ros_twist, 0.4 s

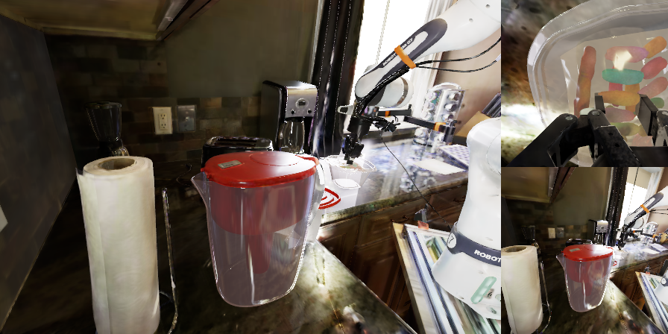R 292 -345 89, 12 4 -99, -27 96 1, 36. Camera 328 607 399, 33 -87 -36, -93 -37 3

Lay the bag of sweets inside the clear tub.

twist: {linear: {x: -0.001, y: 0.000, z: -0.061}, angular: {x: 0.01, y: -0.04, z: 0.00}}
gripper: {position: 0.000}
